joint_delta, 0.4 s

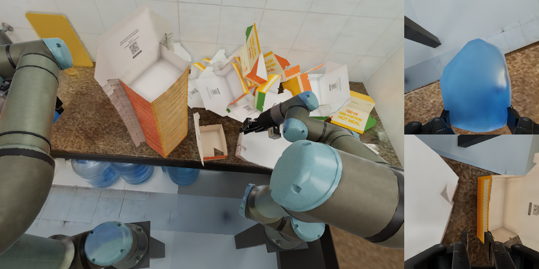R joints 61 -98 137 -120 -57 -29, 409 -209 115, 16 55 -82, -2 83 55, 25. L joints 102 -88 94 -95 -91 43, 461 535 287, -3 -1 -100, 50 86 -2, 71. Camera -64 64 914, 50 -9 -86, -10 -99 4

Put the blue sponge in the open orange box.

R500500500500500500501 L469260581646503358490
